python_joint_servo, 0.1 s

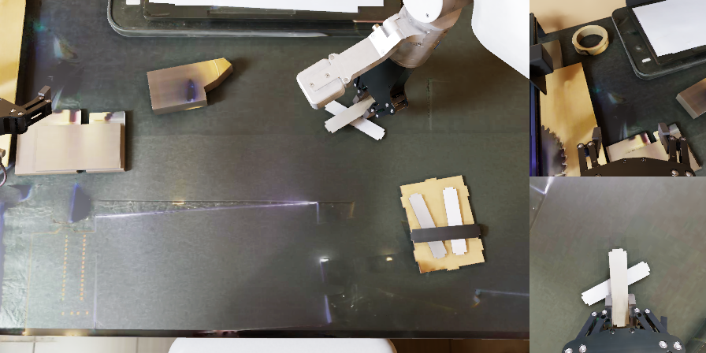R joints 86 21 -119 -56 29 -5 63, 485 -108 28, -13 21 -97, 85 53 0, 17. L joints 3 11 -24 -116 23 53 -58, 458 335 136, 78 -18 -60, -24 -97 -3, 71. Camera 151 15 856, 27 2 -96, 1 -100 -2
right.servo_j([1.503, 0.365, -2.083, -0.983, 0.510, -0.092, 1.102])
right.gripper.move(0.017)
left.servo_j([0.047, 0.187, -0.421, -2.026, 0.397, 0.924, -1.004])
left.gripper.move(0.071)

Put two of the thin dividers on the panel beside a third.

right.servo_j([1.513, 0.420, -2.068, -1.065, 0.564, 0.085, 1.050])
right.gripper.move(0.001)
